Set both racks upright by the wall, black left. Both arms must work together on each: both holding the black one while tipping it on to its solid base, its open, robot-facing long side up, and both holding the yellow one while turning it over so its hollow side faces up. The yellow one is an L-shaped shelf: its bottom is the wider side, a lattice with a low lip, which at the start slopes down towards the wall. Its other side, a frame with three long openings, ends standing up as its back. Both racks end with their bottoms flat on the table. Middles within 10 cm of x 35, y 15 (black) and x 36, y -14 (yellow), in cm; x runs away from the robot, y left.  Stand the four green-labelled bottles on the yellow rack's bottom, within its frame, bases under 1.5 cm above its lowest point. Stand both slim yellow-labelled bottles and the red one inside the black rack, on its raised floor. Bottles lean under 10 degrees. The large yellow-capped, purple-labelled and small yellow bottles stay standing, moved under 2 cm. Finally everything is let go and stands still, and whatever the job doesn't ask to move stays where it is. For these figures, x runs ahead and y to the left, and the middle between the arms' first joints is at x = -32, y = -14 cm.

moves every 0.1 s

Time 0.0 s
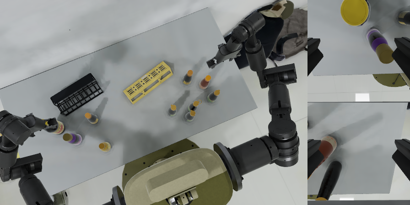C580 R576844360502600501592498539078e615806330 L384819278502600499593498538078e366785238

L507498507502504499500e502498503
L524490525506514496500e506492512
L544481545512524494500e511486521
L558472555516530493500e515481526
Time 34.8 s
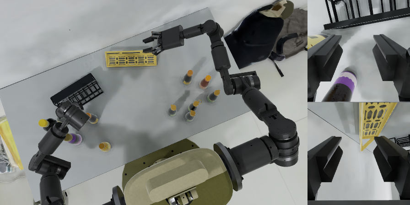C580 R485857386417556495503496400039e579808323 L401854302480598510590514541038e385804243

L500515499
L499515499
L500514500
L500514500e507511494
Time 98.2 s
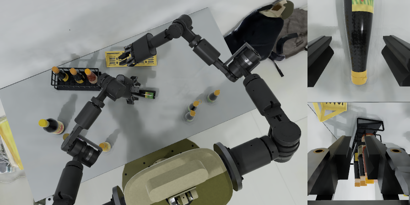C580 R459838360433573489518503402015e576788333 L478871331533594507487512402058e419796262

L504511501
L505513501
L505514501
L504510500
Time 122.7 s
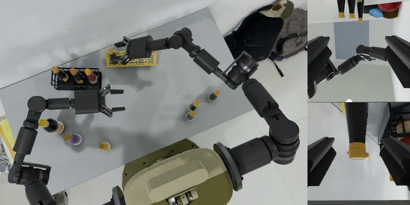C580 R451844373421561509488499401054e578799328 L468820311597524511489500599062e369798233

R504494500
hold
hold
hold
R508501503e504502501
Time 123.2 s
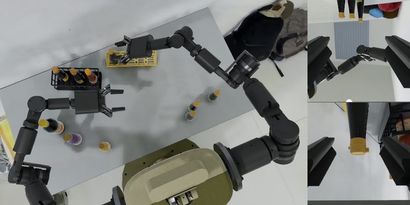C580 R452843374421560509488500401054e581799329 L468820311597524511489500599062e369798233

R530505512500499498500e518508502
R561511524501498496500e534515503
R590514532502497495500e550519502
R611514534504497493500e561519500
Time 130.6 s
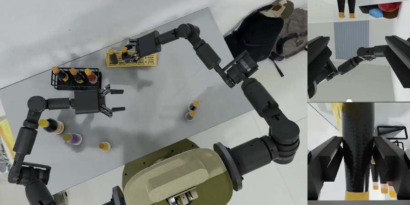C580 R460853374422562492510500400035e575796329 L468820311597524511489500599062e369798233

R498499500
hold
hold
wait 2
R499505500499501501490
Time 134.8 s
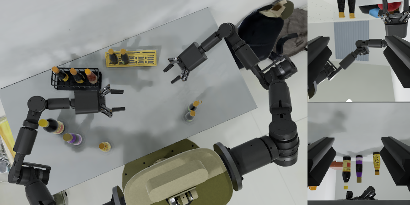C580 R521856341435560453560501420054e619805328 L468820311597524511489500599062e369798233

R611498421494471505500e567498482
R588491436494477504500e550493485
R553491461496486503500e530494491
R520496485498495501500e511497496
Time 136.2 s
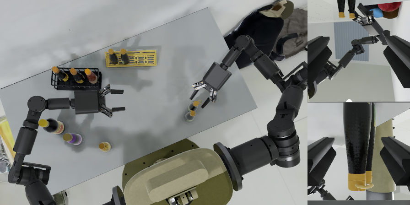C580 R548857314449553432580501440054e638806321 L468820311597524511489500599062e369798233

R494506492
R494506492
R495506493
R495506493
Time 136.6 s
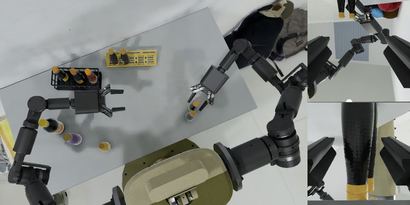C580 R546859310449553432580501440054e638807320 L468820311597524511489500599062e369798233

R495505494
R497503497
hold
hold
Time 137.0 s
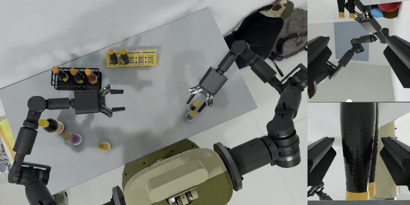C580 R545860309449553432580501440054e638808319 L468820311597524511489500599063e369798233

R500500500500500501460
R500500500500500501460
R500500500500500500460
R500500500500500500466
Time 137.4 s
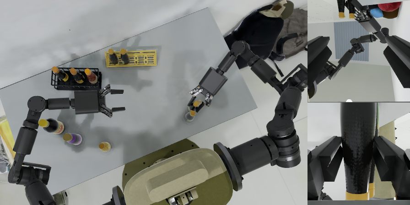C580 R545860309449553432580501441035e638808319 L468820311597524511489500599063e369798233

R500500500500500500466
R500500500500500500466
R500494500
R500488500
R500486500
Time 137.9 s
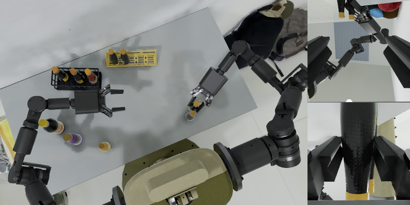C580 R545858309449553432580500440035e638807319 L468820311597524511489500599063e369798233

R500485500
R501485500
R501491500
R500498500
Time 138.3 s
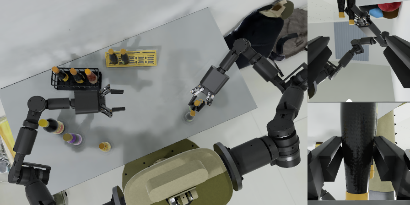C580 R545854309449553432580501440035e639806320 L468820311597524511489500599063e369798233

hold
hold
R490501508501503500490e496501501
R464505531502511500490e483504506
R432508559502521501490e466507511
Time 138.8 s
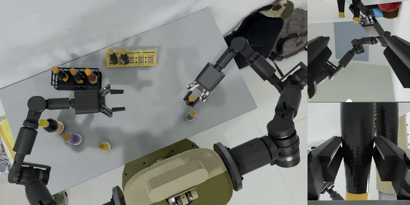C580 R535856318442554439572501431035e634807322 L468820311597524511489500599063e369798233

R409506580502528501490e451506514
R399501591501532501490e441503515
R399496592500532501490e436498514
R408492583500530501490e437492511
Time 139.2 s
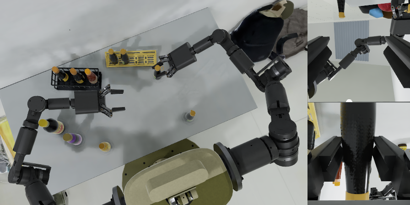C580 R495857357420554473533501406035e611807328 L468820311597524511489500599063e369798233

R422489568500525501490e444489507
R442490549499519501490e454489504
R465493527499511501490e472492502
R486497510500504501490e489496501
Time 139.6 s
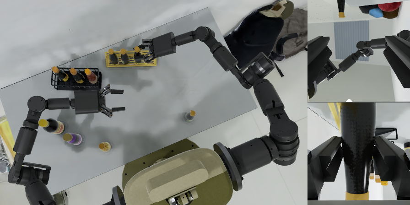C580 R474853375415553492510500400035e595804330 L468820311597524511489500599063e369798233

R497499502
hold
hold
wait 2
R499505500
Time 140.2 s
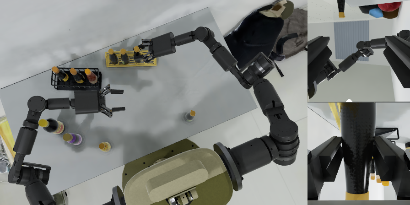C580 R474854375415553492509500400035e594804330 L468820311597524511489500599063e369798233

R498512500500499499490
R497514500
R497508500
R498505499
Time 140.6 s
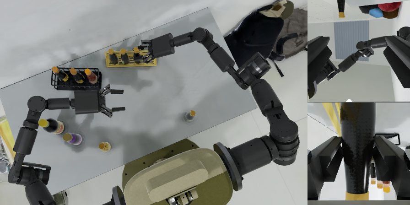C580 R473859375416554492510500400035e591804329 L468820311597524511489500599063e369798233

R500505500
R500503500500500500522
R500501500500500500522
R500501500501500500521
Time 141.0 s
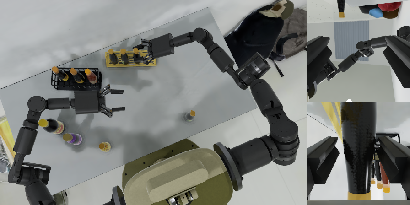C580 R473859375416553492510500400051e591804329 L468820311597524511489500599063e369798233

R500501500501500500508
hold
hold
hold
R503495500
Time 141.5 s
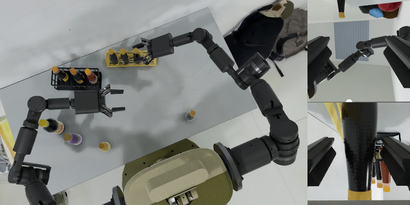C580 R473858375415553492510501400054e591804329 L468820311597524511489500599063e369798233

R505489500
R506487501
R506487501
R507488501
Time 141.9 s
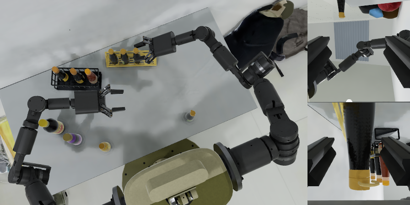C580 R475853375415553492509501400054e595803330 L468820311597524511489500599063e369798233

R507488501
R506488501
R506488501
R506487501
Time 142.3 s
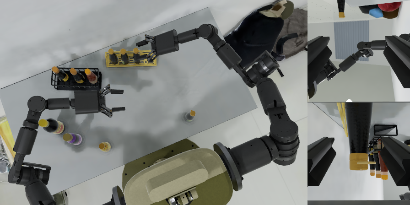C580 R478848376416553492509501400054e599802331 L468820311597524511489500599063e369798233

R507487501
R507488501
R506488501
R503493500
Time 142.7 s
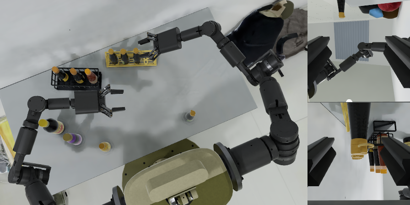C580 R480843376416553492509501400054e602801332 L468820311597524511489500599063e369798233

R501498500
hold
hold
R508504493500497499500e506501500
R529514473502489498500e523503498
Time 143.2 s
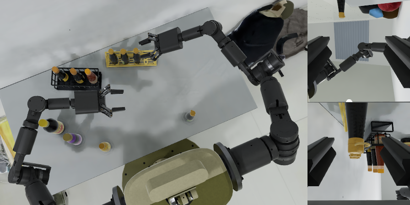C580 R483843373416554489514502401054e606801332 L468820311597524511489500599063e369798233

R556524445504479496500e543505496
R582531420504471495500e559503492
R599528402501465497500e566498488
R607519394497464498500e565492485
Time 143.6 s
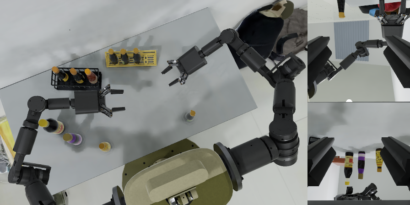C580 R518854337432558456557505418054e628801328 L468820311597524511489500599063e369798233

R603505399494467500500e558488484
R585496417493474501500e546487485
R553494449494485501500e528490490
R521496481497495501500e511496496
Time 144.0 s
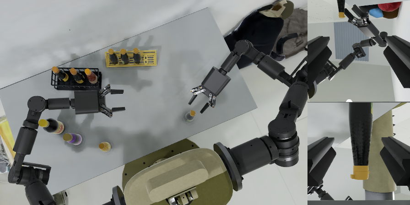C580 R547854307449553432580501440054e644797323 L468820311597524511489500599063e369798233

R504499497
hold
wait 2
R497503496
R494507492
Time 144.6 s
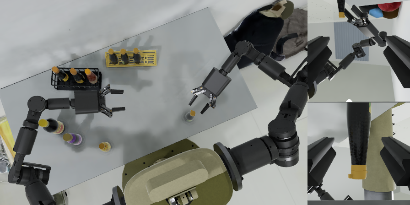C580 R546854306449552432580501440054e645797323 L468820311597524511489500599063e369798233

R493508490
R493508490
R495506493
R496505493501500499500
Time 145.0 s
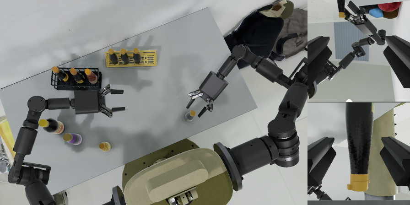C580 R544857303449553432580501440054e644799322 L468820311597524511489500599063e369798233

R495506492
R494507492
R495506493
R496505493
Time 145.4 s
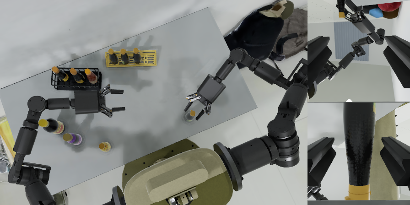C580 R541859300449553433580501440054e644801321 L468820311597524511489500599063e369798233

R496505494
R497502497
hold
R500500500500499500460
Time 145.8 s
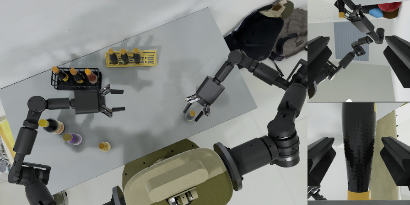C580 R540860298449553432580501440049e643801321 L468820311597524511489500599063e369798233

R500500500500499500460
R500501500500500500460
R500500500500500500467
R500500500500500500467
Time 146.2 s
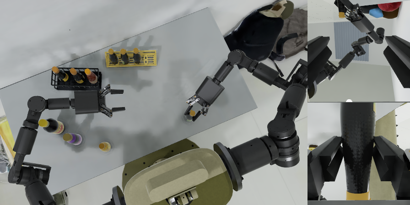C580 R540860298449553432580501440034e643801321 L468820311597524511489500599063e369798233

R500500500500500500467
R500494500
R500488500
R501486500
R500485500
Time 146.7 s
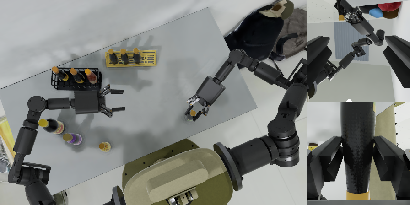C580 R541857298450554432580500440034e644800322 L468820311597524511489500599063e369798233

R500486500
R500492500
R500497500
hold
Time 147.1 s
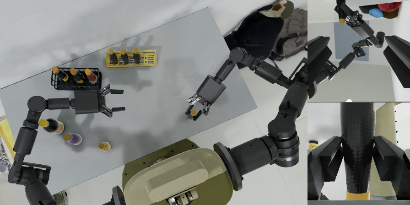C580 R541854298450554432580500440034e644799322 L468820311597524511489500599063e369798233

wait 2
R492501508500503500490e496501502
R470503530500510500490e487502506
R444505557500520501490e475503512
R426504581500527501490e466502516
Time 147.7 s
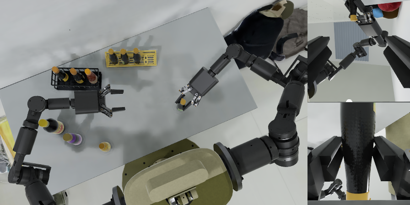C580 R525856316437553444566500425034e637799326 L468820311597524511489500599063e369798233

R421502597500531500490e457499518
R423498605500532500490e454496518
R433495604500530501490e454492517
R447492593501527501490e459490514
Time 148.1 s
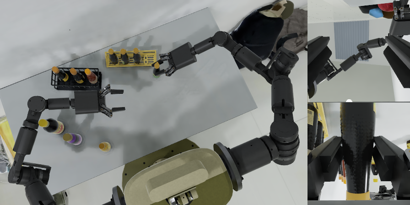C580 R494855365417553483520499402034e619797333 L468820311597524511489500599063e369798233

R462491573501521501490e469491510
R479493543501512501490e480494505
R492496516500505500490e493497502
R498499503
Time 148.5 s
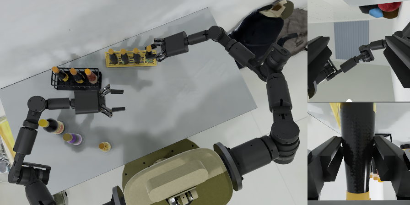C580 R489854375416553492509500400034e612795335 L468820311597524511489500599063e369798233

hold
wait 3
R499506500
R498512500
R498514499
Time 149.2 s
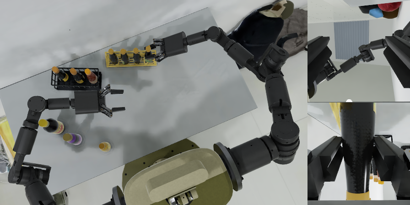C580 R488856376416553492509500400034e610796335 L468820311597524511489500599063e369797233

R498511499
R499508499
R500506500
R500503500500500501522
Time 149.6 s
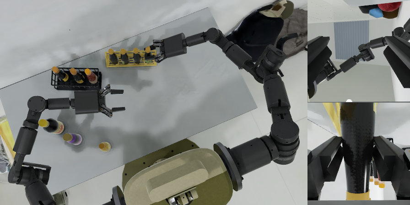C580 R487859376415553493509501400034e609798334 L468820311597524511489500599063e369797233

R500501500500500501522
R500501499500500500521
R500500500500500500508
hold
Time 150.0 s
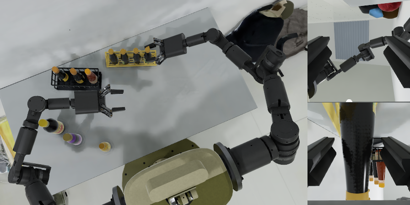C580 R487859376415552493509501400054e609798334 L468820311597524511489500599063e369797233

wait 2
R503495500
R505489500
R506487501
R506487501
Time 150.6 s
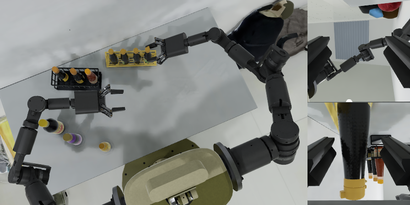C580 R489855375415552492509500400054e612797334 L468820311597524511489500599063e369797233

R507488502
R507488502
R506487501
R506487501
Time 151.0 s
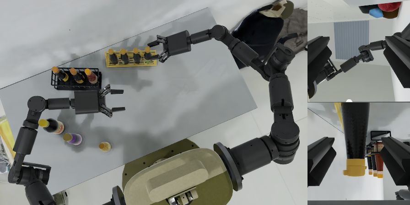C580 R491850376415552492509500400054e616794335 L468820311597524511489500599063e369797233

R507488501
R507488501
R506487501
R506487502
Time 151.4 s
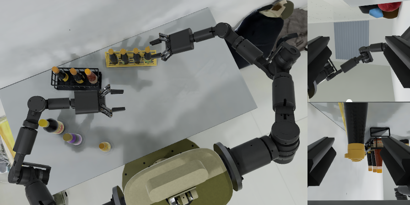C580 R494844376415552492509500400054e620791336 L468820311597524511489500599063e369797233

R506487501501500500523
R506487501501500500523
R507488501500500500518
R507487502500500500505
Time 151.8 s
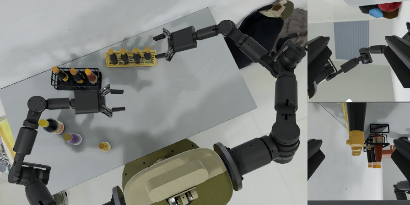C580 R497839376415552493509501400076e623788337 L468820311597524511489500599063e369797233

R506487501
R506487501
R506487501
R506487501
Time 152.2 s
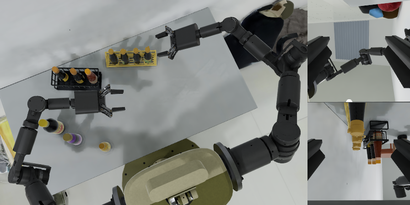C580 R499834377415552493509501400076e626785337 L468820311597524511489500599063e369797233

R506487501
R507488501
R507487501
R506487501
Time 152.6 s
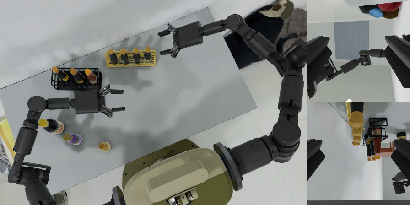C580 R502828377415552493509501400076e628783337 L468820311597524511489500599063e369797233

R503493501
R501498501
hold
hold
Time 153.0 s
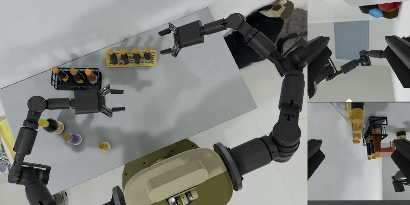C580 R502827377415552493509501400076e629782338 L468820311597524511489500599063e369797233

hold
hold
hold
hold
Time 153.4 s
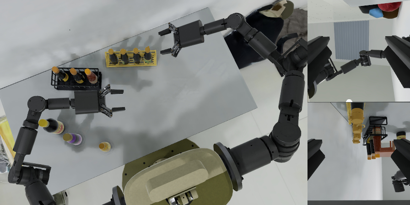C580 R502827377415552493509501400076e629782338 L468820311597524511489500599063e369797233

hold
hold
hold
hold
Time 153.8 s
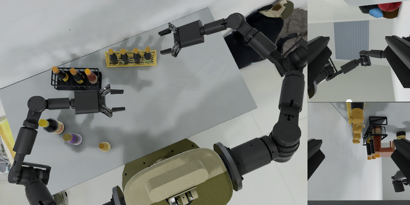C580 R502827377415552493509501400076e629782338 L468820311597524511489500599063e369797233

hold
hold
hold
hold
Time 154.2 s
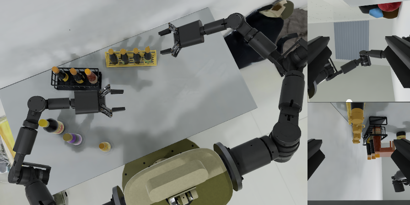C580 R502827377415552493509501400076e629782338 L468820311597524511489500599063e369797233

done
